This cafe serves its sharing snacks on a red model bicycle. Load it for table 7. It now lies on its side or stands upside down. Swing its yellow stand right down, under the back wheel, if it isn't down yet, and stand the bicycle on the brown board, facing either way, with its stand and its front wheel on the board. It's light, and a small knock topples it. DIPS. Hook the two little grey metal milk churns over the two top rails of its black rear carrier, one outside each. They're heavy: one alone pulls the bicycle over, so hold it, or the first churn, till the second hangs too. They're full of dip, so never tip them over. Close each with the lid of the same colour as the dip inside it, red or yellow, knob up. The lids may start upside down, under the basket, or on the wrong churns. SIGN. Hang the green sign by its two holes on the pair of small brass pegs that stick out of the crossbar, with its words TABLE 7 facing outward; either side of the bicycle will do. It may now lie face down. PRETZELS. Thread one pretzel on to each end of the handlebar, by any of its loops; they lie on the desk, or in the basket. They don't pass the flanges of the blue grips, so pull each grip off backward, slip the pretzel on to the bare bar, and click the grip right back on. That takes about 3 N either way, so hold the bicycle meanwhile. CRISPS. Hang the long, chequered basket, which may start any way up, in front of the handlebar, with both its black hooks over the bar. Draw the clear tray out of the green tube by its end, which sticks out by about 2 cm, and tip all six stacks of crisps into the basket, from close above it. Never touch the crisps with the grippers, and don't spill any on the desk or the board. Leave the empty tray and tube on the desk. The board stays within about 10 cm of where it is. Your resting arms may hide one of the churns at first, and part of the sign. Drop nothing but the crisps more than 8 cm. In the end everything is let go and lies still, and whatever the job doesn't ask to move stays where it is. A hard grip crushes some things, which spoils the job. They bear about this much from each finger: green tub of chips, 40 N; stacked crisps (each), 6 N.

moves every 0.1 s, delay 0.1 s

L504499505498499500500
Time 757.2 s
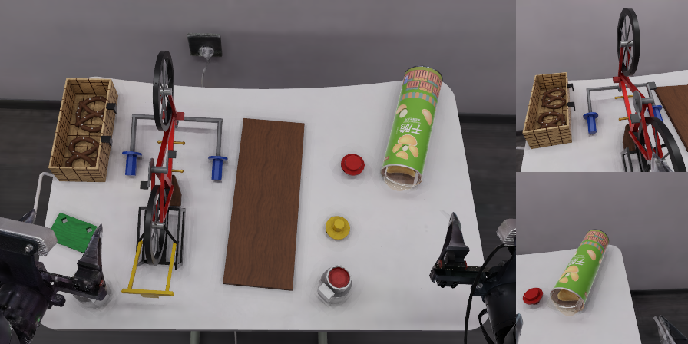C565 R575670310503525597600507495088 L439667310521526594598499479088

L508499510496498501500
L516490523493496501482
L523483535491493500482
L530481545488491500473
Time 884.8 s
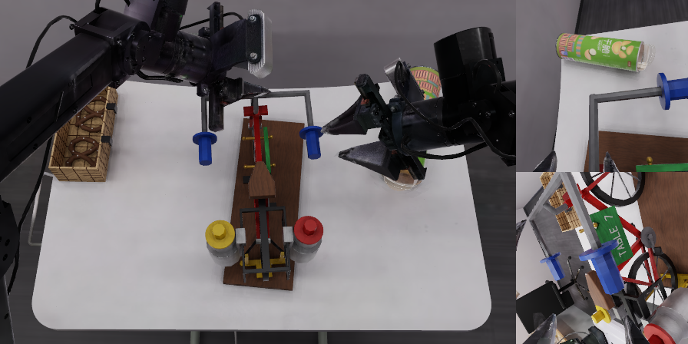C565 R524660332426563521556577468043 L504660356578561513503517402030

R501509505531493486500 L502509500486497499500
R501507505523496490500 L501503498493499499500
R500503505516497493500 L502500498497500499500
R500500505509499496500 L502498499
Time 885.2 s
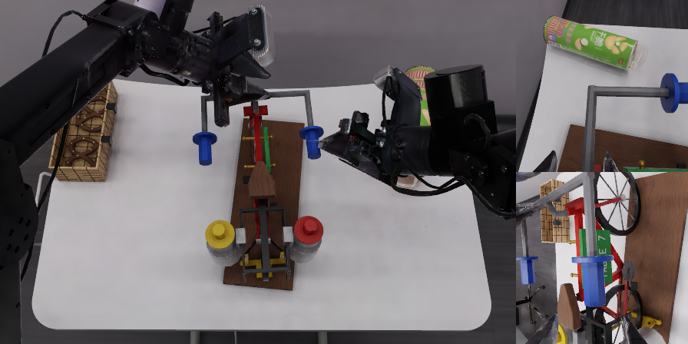C565 R524664332433564537568573499041 L504664357578563508508502400030

R500499503505499498500 L502499499
R501499502 L501499498
L501500498
L501500498
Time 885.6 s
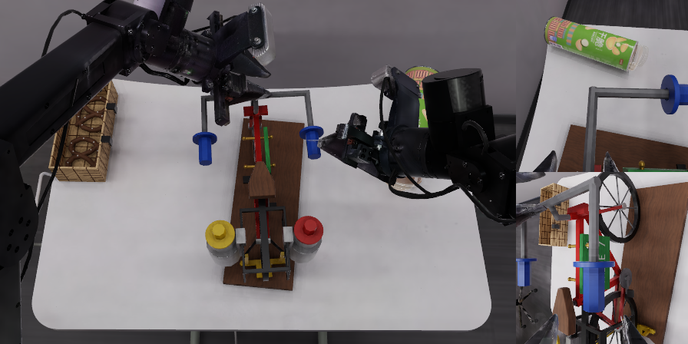C565 R524664332433564539570571503041 L504664357578563508509502400030

L501500498
L501500498
L501500498
L501500498
L501500498
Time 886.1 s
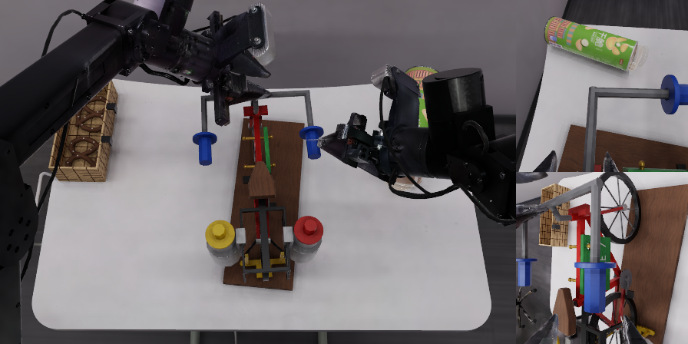C565 R524664332433563539570571504041 L504664357578563508509502400030

L501500498
hold
hold
hold
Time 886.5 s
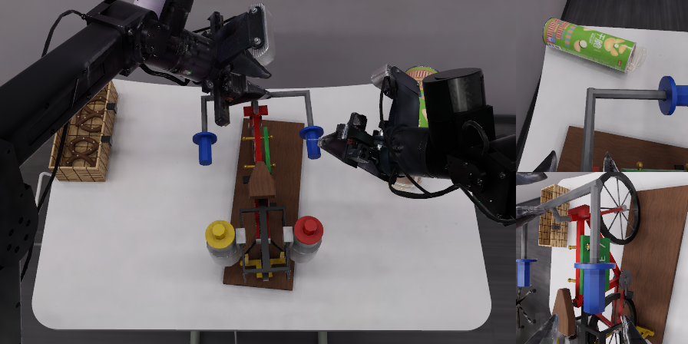C565 R524664332433563540570571504041 L505664357578562507508501400030

hold
R496504502 L505504500
R491508505 L509507501
R487513508 L514510501
R485516509 L517511503
R487513508 L513509504501500500500
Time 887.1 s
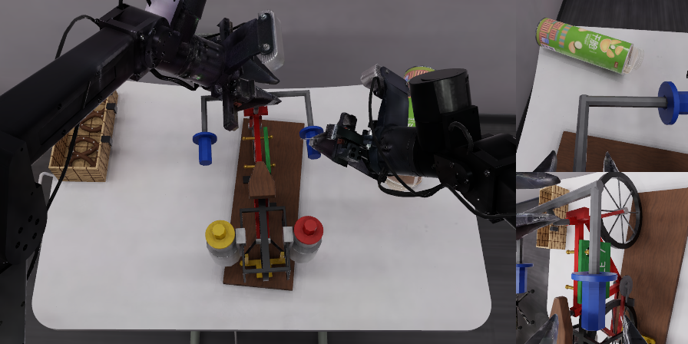C565 R521667335434563540571571505041 L508667356579562505507500400029

R490509506 L509507505
R495504504 L503502505
R498502502 L502499504
L500499504
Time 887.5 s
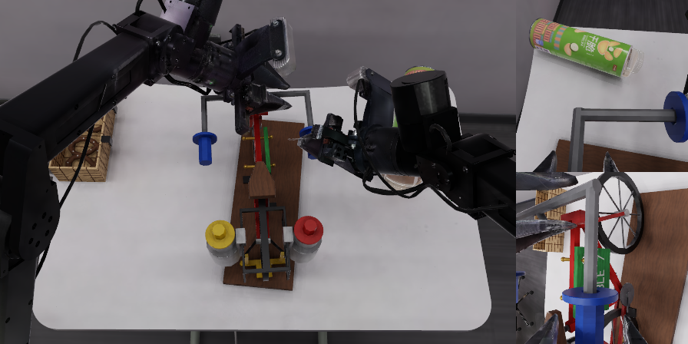C565 R518670336434563540571571505041 L511670356579561504506499400029

L500499504
L500499504
L500499504
L500499504
L500499504
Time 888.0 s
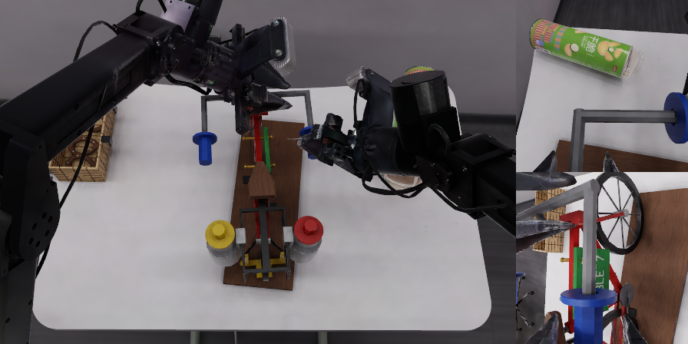C565 R518670336434564540570571504041 L511669356579561504506499400029

L500500503
hold
hold
hold
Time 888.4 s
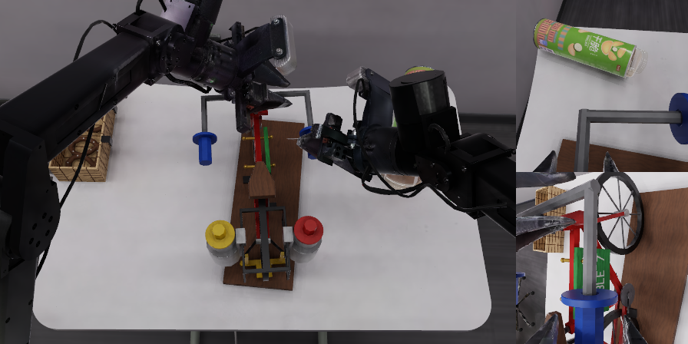C565 R518670336434563540570571504041 L511669357578562505507500400029

R499500500500500500460 L500500501500499500471
R500500500500500500460 L500500500500499500471
R500500500500500500475 L500500500500500500485
R500500500500500500485 L499500501500500500493
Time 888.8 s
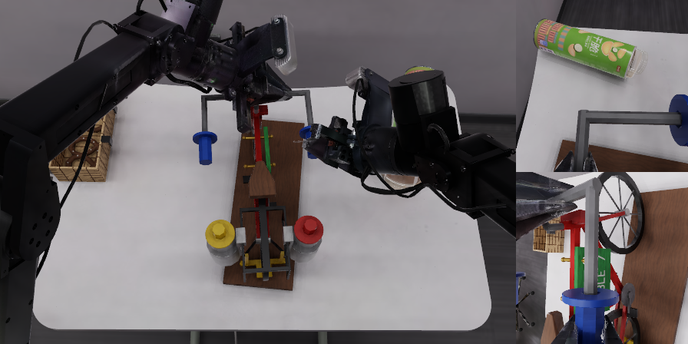C565 R518670336434563540570571504017 L512669357579562505507500400008

R500500500500500500485 L499500500500500500493
R500500500500500500485 L499500500500500500493
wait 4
R500500498
R500500496 L500500501
R500500493
R500500491
R500500486
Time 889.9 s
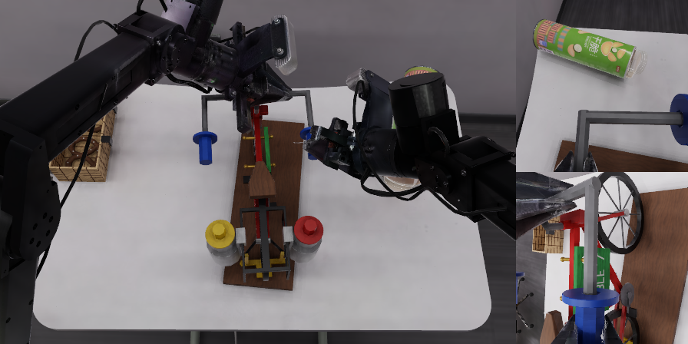C565 R518670336434564541571571504017 L512669357579562505507500400008

R500500484
R500500482
R500500481
R500501484
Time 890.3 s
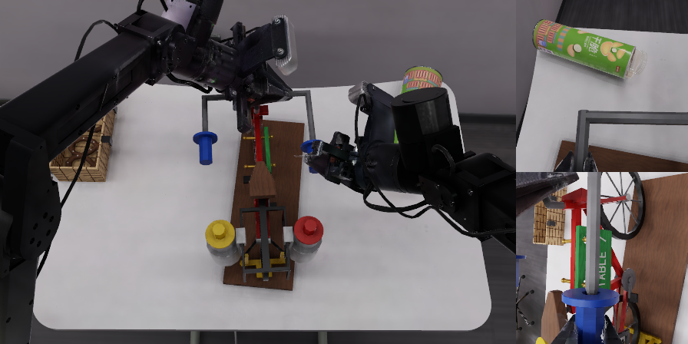C565 R518670330434563540570571504017 L512669357579562505507500400008

R501501489
R502501494 L500500500500500500521
R501500497 L500500500500500500521
L500500500500500500515
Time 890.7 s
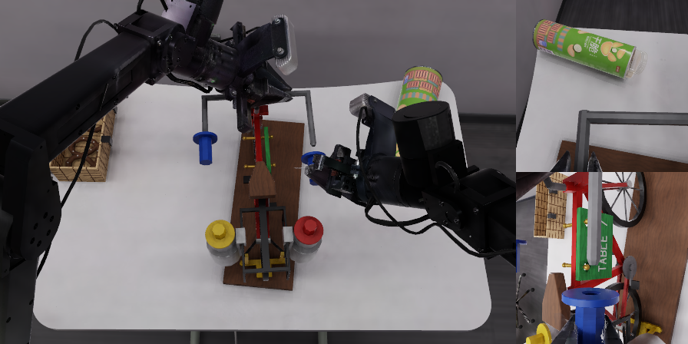C565 R518670326434563540570571504017 L512669357579562505507500400018

hold
hold
hold
hold
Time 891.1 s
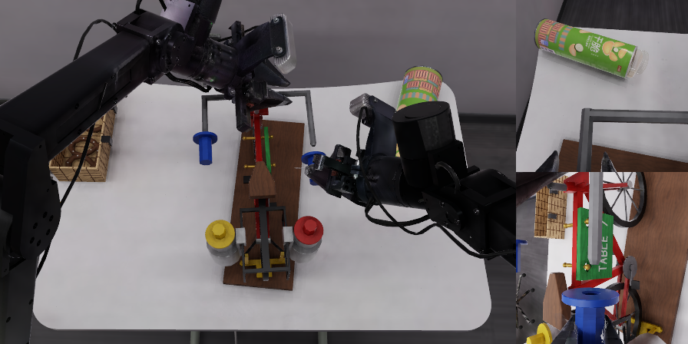C565 R518670326434563540570571504017 L511669357579562505507500400027

hold
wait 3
R506497499 L494495499
R512494498 L487490499
R528487497 L478483498498497500500
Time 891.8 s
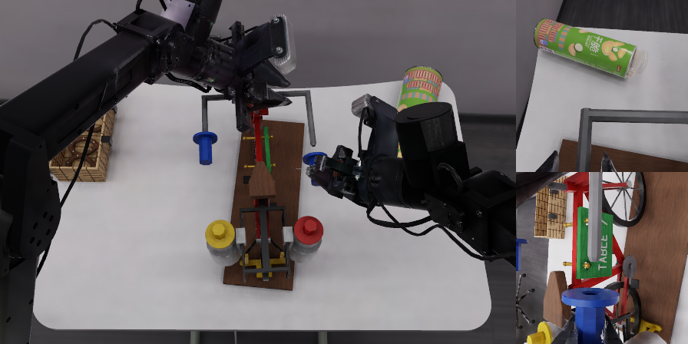C565 R519669326434563540570571504017 L511669357578562505507499400027

R539481496 L472475498497494500500
R547477508 L471472499491482500500
R549476518499497499490 L472474500484470500500
R551483525499497499490 L471479504481463501500
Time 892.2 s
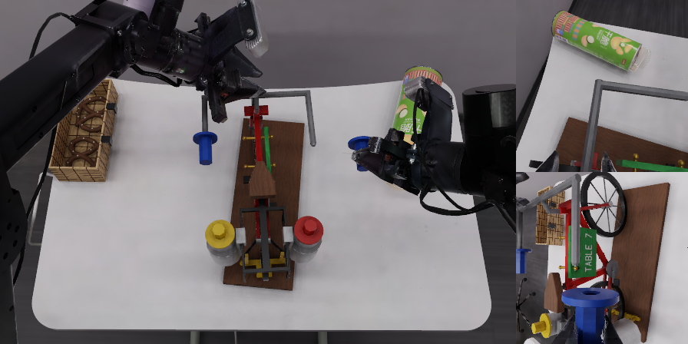C565 R535661329435563542570571503017 L501661357576564513522492403027

R550489527499496500490 L469482507480460501500
R544497526499496501490 L463490508480460501500
R538500524499496501490 L458497508480460501500
R528502518499496501490 L451507507480460502496
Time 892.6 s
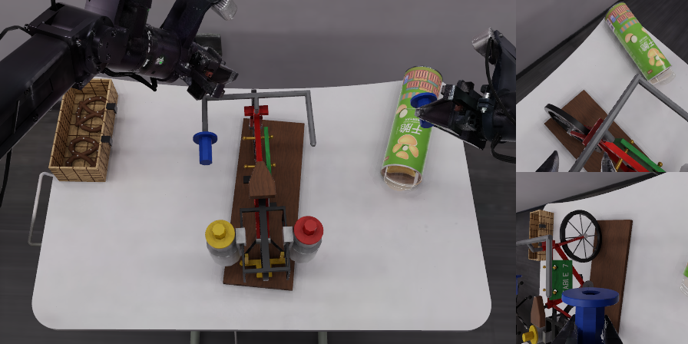C565 R555657342436564542571570502017 L489656359564570531564473429027

R522502514500497501490 L446513506479460502500
R513502509 L443519506479460502500
R508501505500498502490 L442522506480460502500
R502499501500498502490 L443525504480460502500
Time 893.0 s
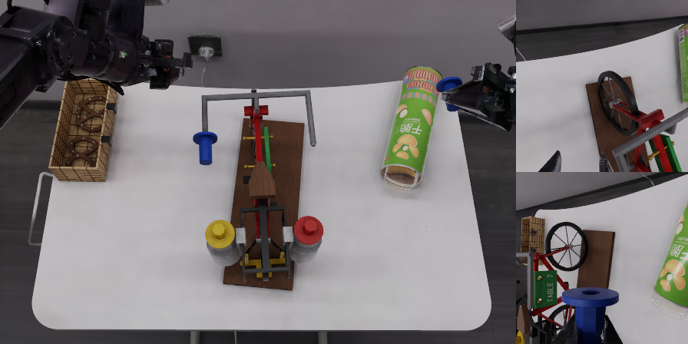C565 R564659348436565540572569503017 L469661362544581539590462477024

R499498499500498502490 L443528504480460502500
R498498499 L444533504479460502500
R498498499 L445536503479460502500
R498498499 L451537502480460502495
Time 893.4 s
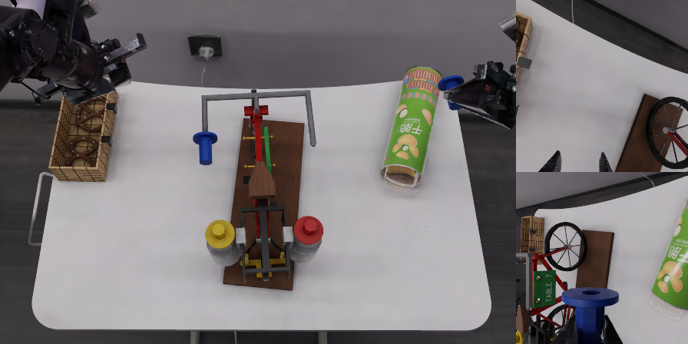C565 R565659349436565540572569503017 L448672363523591534588465532024

R498498499 L456539501480461503495
R498498499 L463542500480461503500
R498498498 L467543498480460503500
R498498498 L472538497482464502500
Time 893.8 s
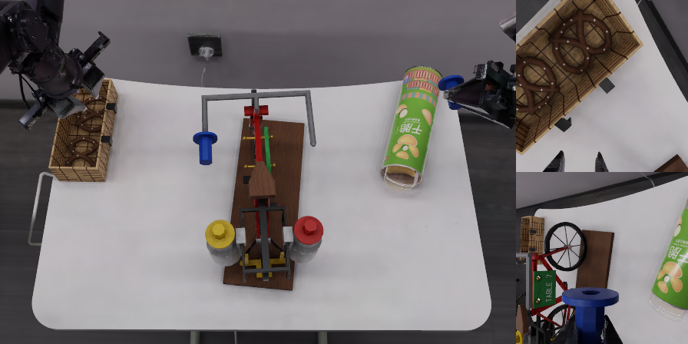C565 R565659349435565540572569503017 L433687365508598518561481577019

R497498498 L475533496484469502500
R498498499 L482522496489478502500
R498498499 L488514495492486503500
R498498499 L493505496495493502500
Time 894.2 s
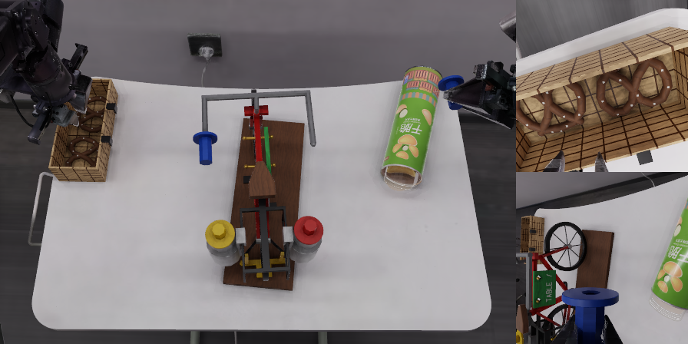C565 R565659349435565540572569503017 L425699365504600504531495595019

R498498498 L495502496497497502500
R498498499 L496500495498498502500
R498498499 L497500495
R497498498 L496501495
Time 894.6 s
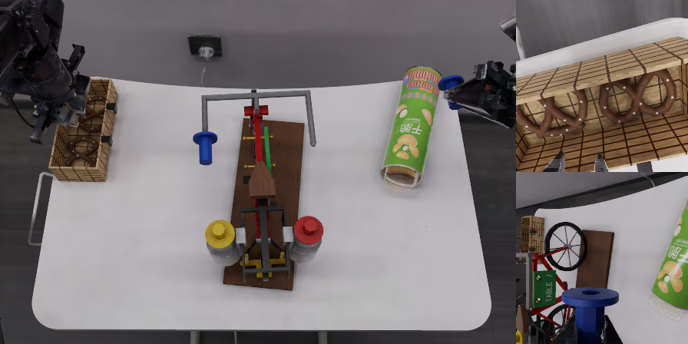C565 R565659349435565540572569503017 L425700365503600502528497596019

R498499498 L496500496
R498499498 L496499497
R498498498 L496499497
R498498498 L496499497
R497499498 L496499497
R497499498 L496499497
R498498499 L496499497
R498498499 L498500497
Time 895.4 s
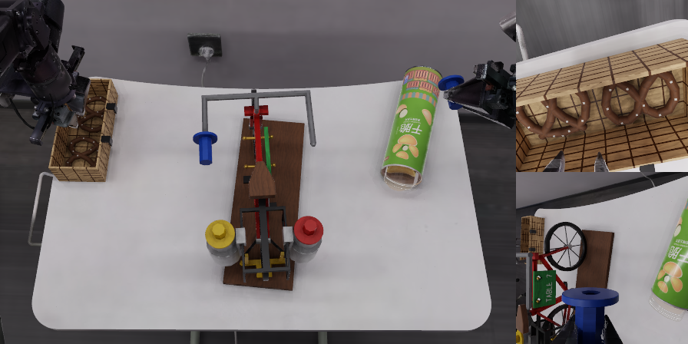C565 R565659349435565540572569503017 L425700365502600501527498596019

R498499498 L499500498
R498499498
R498499499
R498499499
R498498499
R498498498
R498499498
R498499498
R498498499
R498498499
R498499498
R498499498
R497498499 L500504500
R497499499 L500509500
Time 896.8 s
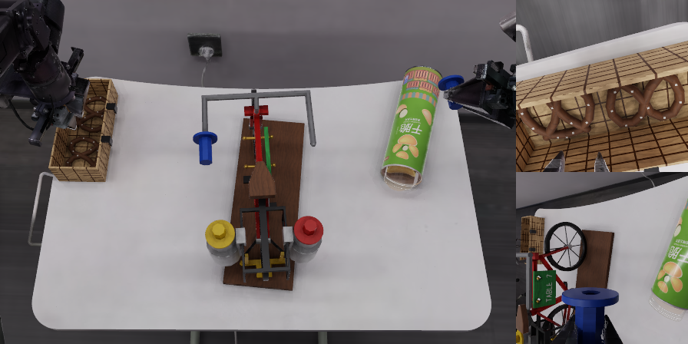C565 R565659349435565540572569503017 L424700364501600500527499596019

R498499498 L500516501
R498498499 L500521502
R498498499 L500525502
R498499498 L501525502
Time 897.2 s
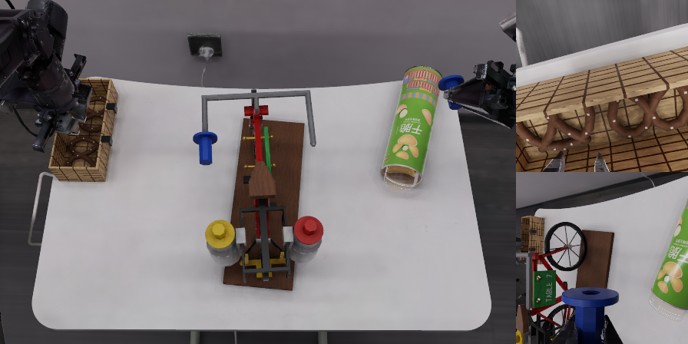C565 R565659349435565540572569503017 L424705364501600501527499596019

R498499498 L501524502500501500500
R498498499 L500523502
R498499499 L500519501
R498499498 L500514501
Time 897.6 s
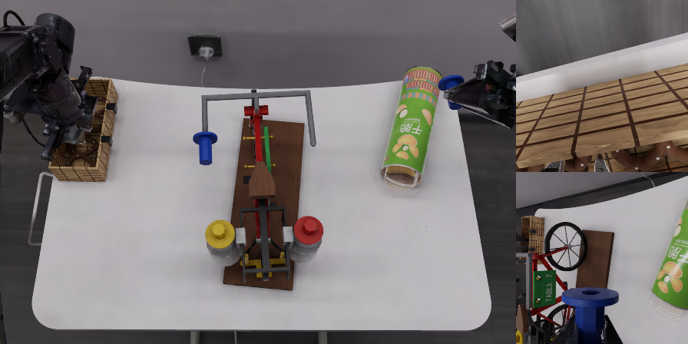C565 R565659349435565540572569503017 L424713364501600500527499596019

R498498498 L500508501
R498498499 L500506500
R498499499 L500505500
R498499498 L500504500
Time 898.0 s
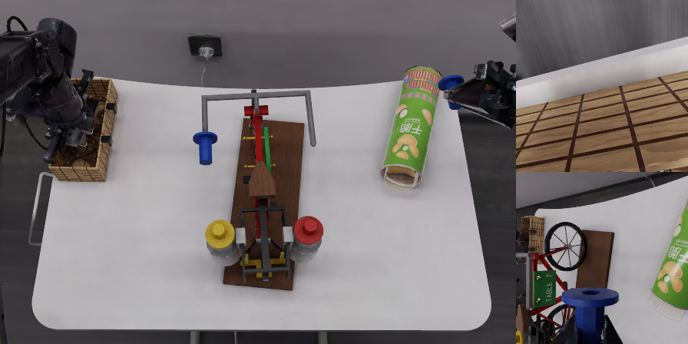C565 R565659349435565540572569503017 L424715364501600501527499596019

R498498498 L500504500
R498498499 L501504500
R497499498 L501504500
R498498498 L500504500
R498498499 L500504500
R498498498 L500504500
R498499498 L500504500
R498499499 L500503500
R497498499
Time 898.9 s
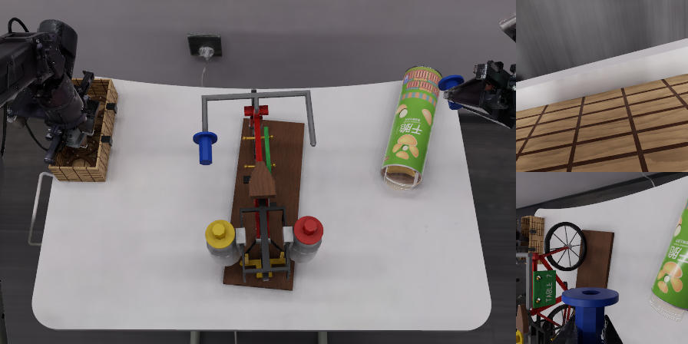C565 R565659349435565540572569503017 L424716364501600500527500596019

R498498498
R498499498
R498499499
R498498499
R498498498
R498498498
R497499498
R498499499
R498498499
R498498498
R498499498
R498499498
R498498499 L500500500499500500481
R497498499 L500499500499500500481
R498498498 L500500499499500500491
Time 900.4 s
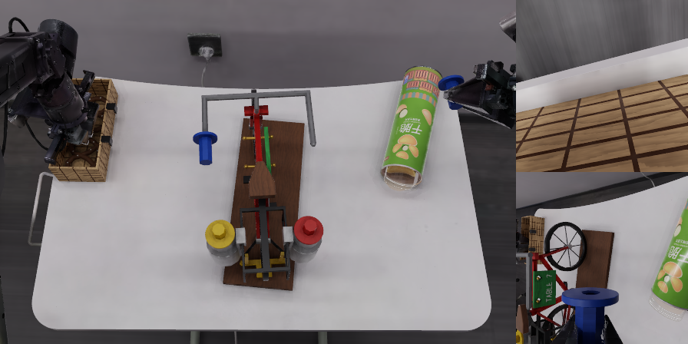C565 R565659349435565540572569503017 L424716364501600500527499596009

R498499498 L500500498499500500492
R498499498 L500500498500499500492
R498499499
R498498499
R498498498
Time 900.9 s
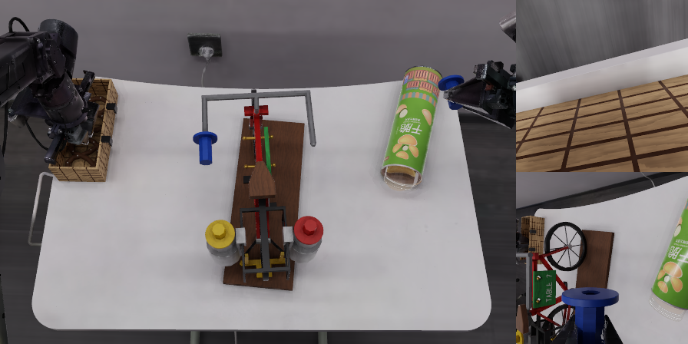C565 R565659349435565540572569503017 L424716364501600500527499596009

R497498498
R498499498
R498499499
R498498499
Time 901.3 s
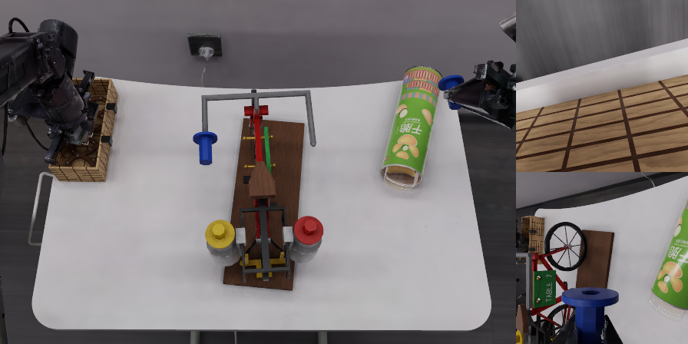C565 R565659349435565540572569503017 L424716364501600501527499596009

R498498498
R498499498
R498499499
R498499499
R498498498
R498498498
R498499499
R498499499
R498498498
R498498498
R497498498
R498498498
R498499499
R498499499
R498498498
R498498498
R498499499
R497498499
R502497498 L500492501
R507496498 L499485500
R508496498 L500472502
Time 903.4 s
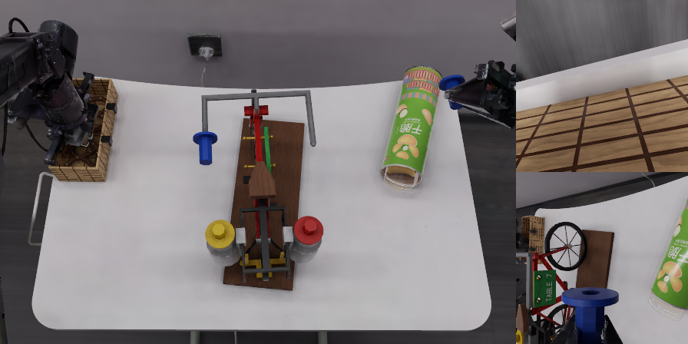C565 R566659349435565540572569503017 L424715363501600498527501596009

R506497498 L500462505
R502498498500499503490 L500459504
R499498498 L501460501501501500492
R498498498 L508459493501505503492
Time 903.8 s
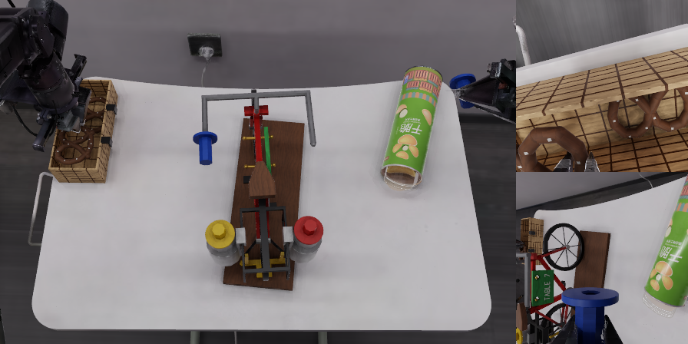C565 R568658349435565540572570503017 L424702363501600499527501596009

R498498499 L514457488502508505492
R498499499 L524450481503513509492
R498499498 L528447476504516511492
R498498498 L531446474504519513492
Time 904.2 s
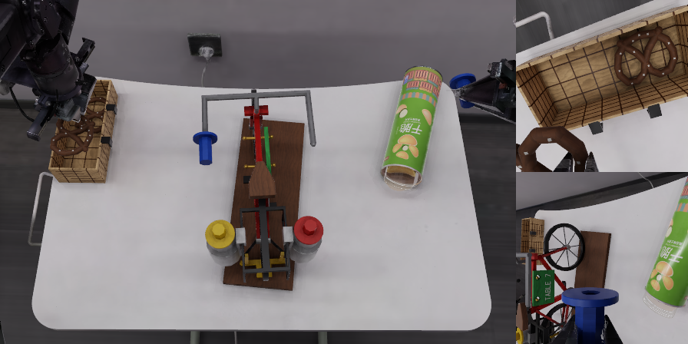C565 R568658349435565540572570503017 L431685358493600501538501592009

R498498499 L531447474504519514492
R498499499 L534452475506523517492
R498499498 L538455476508527520492
R498498498 L545463478511530522492
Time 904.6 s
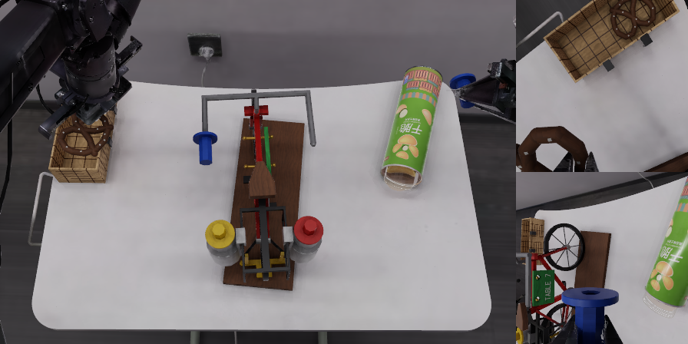C565 R568658349435565540572570503017 L446665347476596512562506578009

R498499499 L548470480512530523492
R498499499 L553481481512527521492
R498498498 L557490482513524519492
R498498498 L560498483513520516492
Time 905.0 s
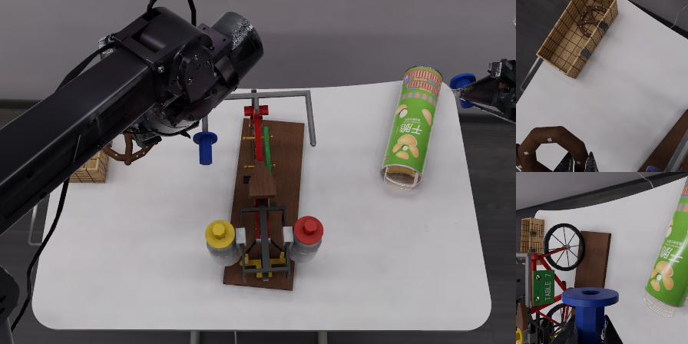C565 R568658349435565540572570503017 L467655337461585537585518549009

R498499498 L562502483513518515492
R498499499 L562504486514517514492
R497498499 L563504488515518514492
R498498498 L565506493517519514492
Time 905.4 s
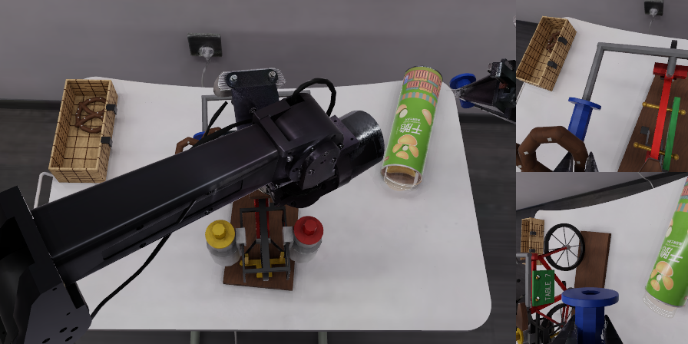C565 R568658349435565540572570503017 L492657330459570559591530528009

R498499498 L566508497519520515492
R497499498 L564510503520520515492
R498499499 L563510507521520514492
R498498499 L552510510519517511492
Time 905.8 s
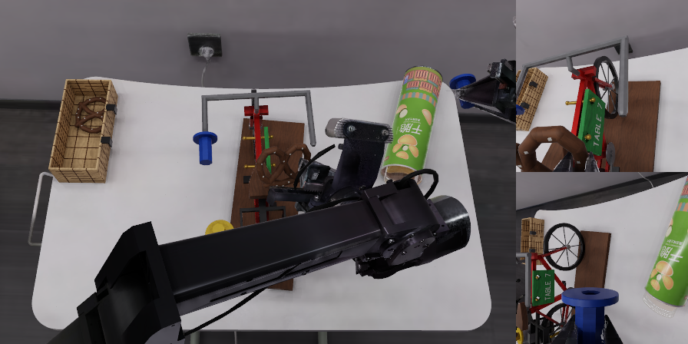C565 R568658349435565540572570503017 L517662327466548581589544511009

R498498499 L543511511516514509492
R498498499 L523516514511508505492
R498498499 L507520516507503502492
R498498499 L499514514504501500492
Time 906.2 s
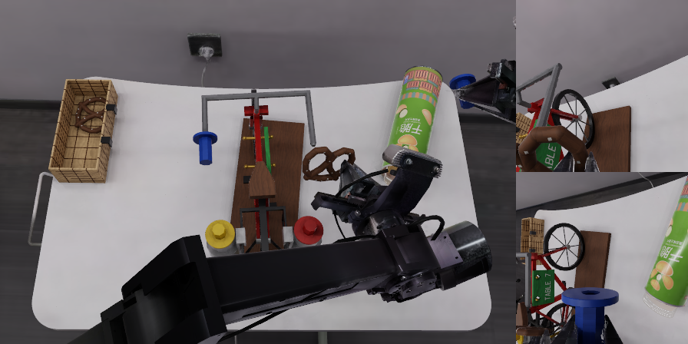C565 R568658349435565540572570503017 L530671330476532592584554503009

R498498499 L499502512504500497492
R498499499 L502494507503499496492
L503493504503499497492
L501494503502499498492
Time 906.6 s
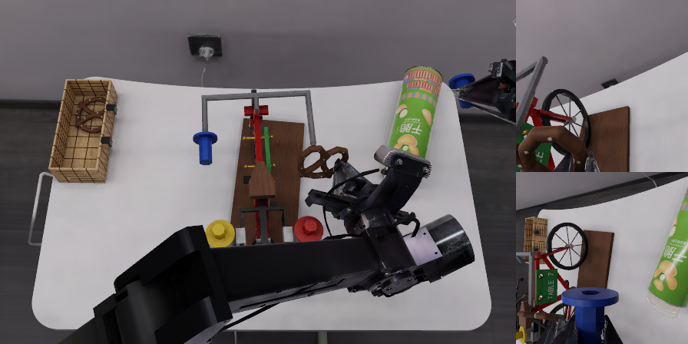C565 R568658348434564540570571504017 L529675333477531592584554503009

L501496502
L501496502
L501496502
L501496502502499498492
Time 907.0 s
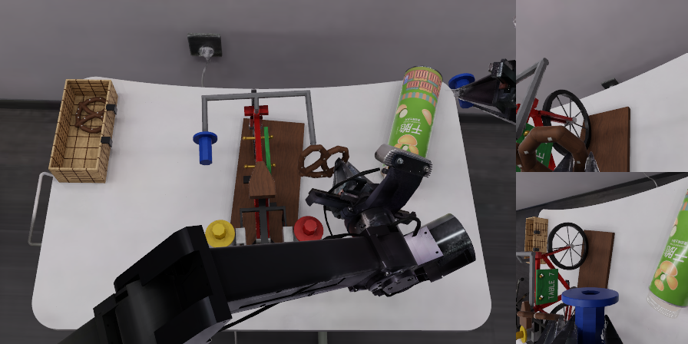C565 R568658348434563540570571504017 L529674333477531592584554503009

L501495502502499498492
L501497502
L501497502
L500497502
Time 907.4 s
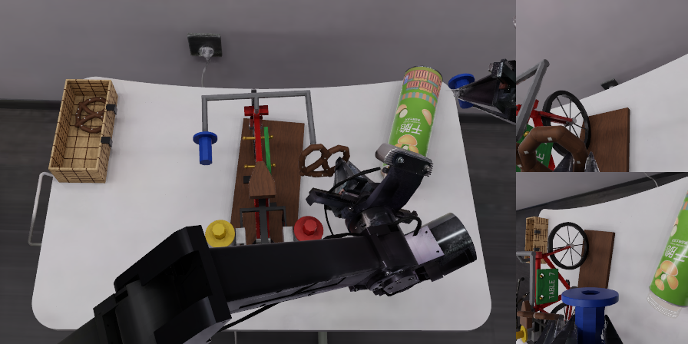C565 R568658348434563540570571504017 L529674333477531592585553503009

L500497502
L500498502
L500498502
L500498502
L500498502
L500498502
L500498501
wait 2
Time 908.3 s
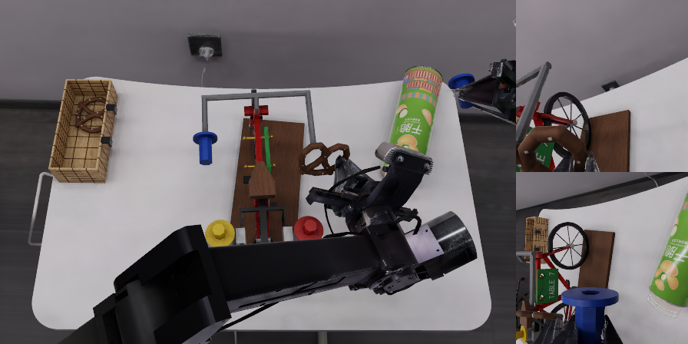C565 R568658348434563540570571504017 L529673334477530592585553504009

hold
L502500505500500498492
L503500509500501496492
L502500516499501497492
L502500521
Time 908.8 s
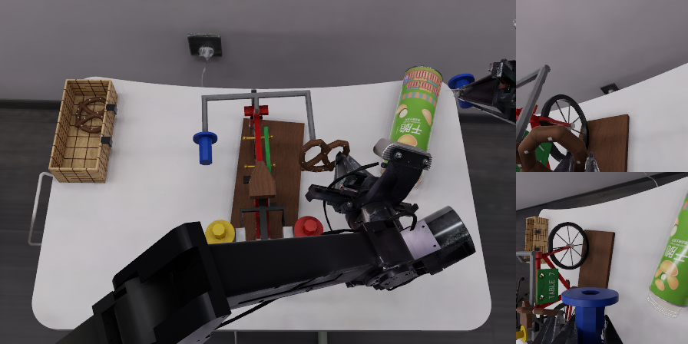C565 R568658348434563540570571504017 L529674336477529593586551505009

L502498523
L502498523
L503501520
L504503519
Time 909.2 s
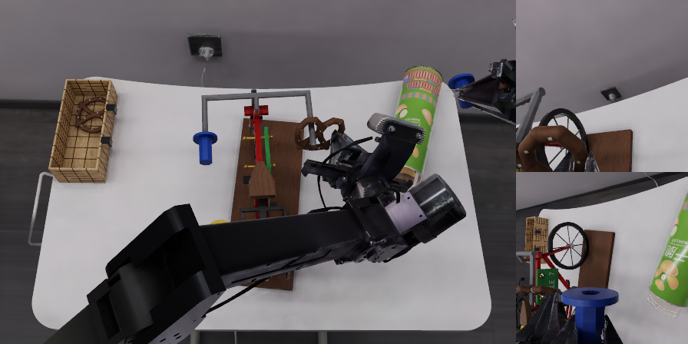C565 R568658348434563540570571504017 L528673345476530592586550506009

L505506514499503499492
L504507511499503499492
L504505505
L504504502
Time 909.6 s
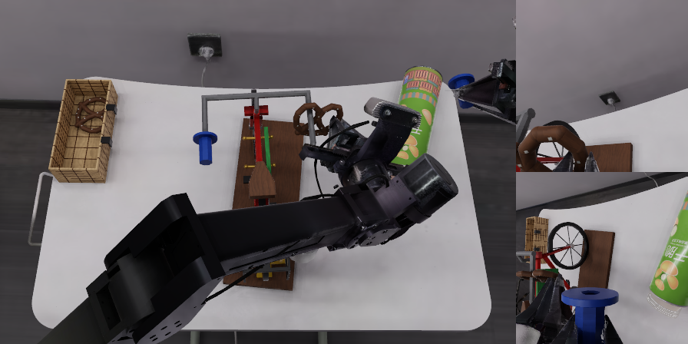C565 R568658348434563540570571504017 L528673350477529593587549506009

L504504500
L504504499
L504504499
L504504500
L504504500
L504504499
L504503499
L504503500
L504504500
L504503499
L504503499
L504503500
L504503500
L504503499
L504503499
L504503500
L504503500
L504503500
L504503499
L504503499
